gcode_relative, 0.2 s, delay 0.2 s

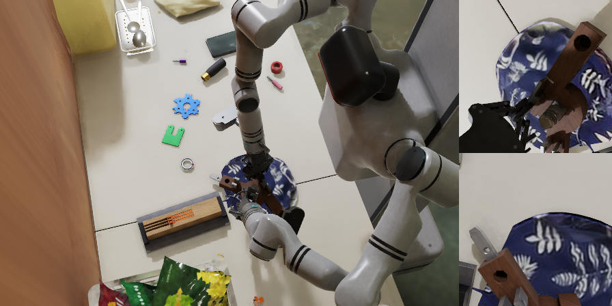R 227 -30 52, -10 24 -97, -92 -40 0, 5. L 294 44 101, 0 -61 -79, 50 68 -53, 36. Camera 436 542 1385, -9 -44 -89, -98 21 0

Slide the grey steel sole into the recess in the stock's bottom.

T1 G91 G1 X0.1 Y0.4 Z-5.7 A0.5 B-0.2 C0.1 S0.0
T2 G91 G1 X0.0 Y0.0 Z0.0 A0.0 B0.0 C0.0 S35.7
